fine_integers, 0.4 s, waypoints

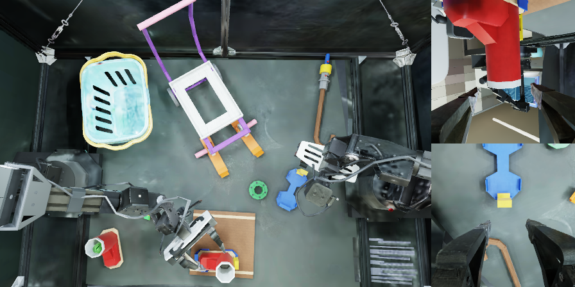R 51 -246 111, -14 9 -99, 43 90 2, 40. L -186 24 132, -65 -63 -43, 70 -72 -1, 58. Camera 3 7 866, 15 2 -99, 1 -100 -1
5128,-24552,11121,-6611,-29135,-808,4047,-18647,2447,13190,21863,8929,-13906,5838

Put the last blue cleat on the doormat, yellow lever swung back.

4093,-24241,5654,-6483,-29098,-634,4120,-18646,2428,13207,21846,8932,-13913,5935
